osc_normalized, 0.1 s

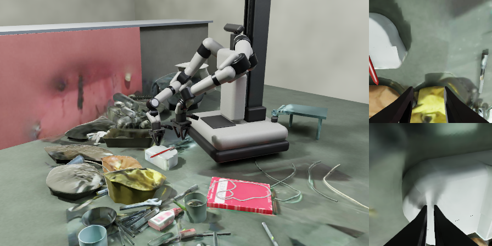R 441 -70 71, -1 27 -96, -26 93 26, 8. L 385 203 219, -1 0 -100, -34 94 0, 34. Camera 896 1711 876, -31 -89 -34, -94 33 0

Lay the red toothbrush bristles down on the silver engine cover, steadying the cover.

[-0.024, 0.039, 0.084, -0.047, 0.001, 0.000, 0.20, 0.000, 0.000, 0.000, 0.000, 0.000, 0.000, 0.20]
